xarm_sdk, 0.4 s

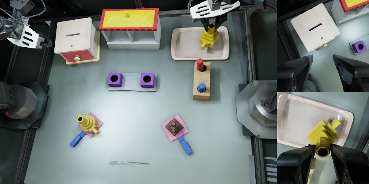R 271 -283 115, 3 1 -100, 25 -97 0, 24. L 163 277 238, 39 -21 -90, -42 -91 3, 40. Camera -241 -192 854, 33 20 -92, 7 -98 -18
right.set_servo_cartesian([270.8, -282.6, 115.0, -179.9, -1.5, 14.4])
right.set_gripper_position(320)
left.set_servo_cartesian([162.6, 277.1, 238.3, 178.2, -26.2, -23.9])
left.set_gripper_position(537)

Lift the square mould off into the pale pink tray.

right.set_servo_cartesian([268.0, -287.6, 109.4, -180.4, 0.1, 13.6])
right.set_gripper_position(163)
left.set_servo_cartesian([164.6, 276.3, 231.5, 180.2, -25.4, -25.4])
left.set_gripper_position(540)
